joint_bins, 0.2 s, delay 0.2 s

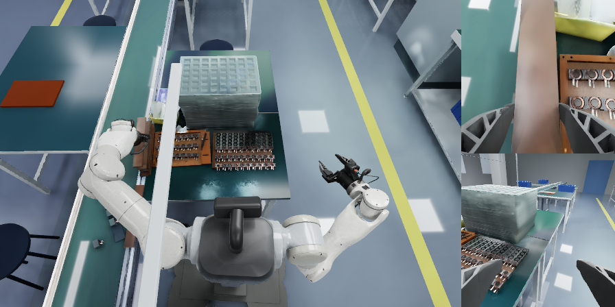R joints -97 -73 151 -119 0 39 82, 352 -412 284, 90 35 -27, 37 -93 3, 82. L joints 154 43 -111 -63 -131 30 -2, 566 466 132, 46 4 -89, 8 -100 0, 46. Camera -142 31 1204, 50 -3 -86, -2 -100 2

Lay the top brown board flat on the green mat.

128 128 128 128 128 128 128 255 116 123 131 118 130 130 132 4
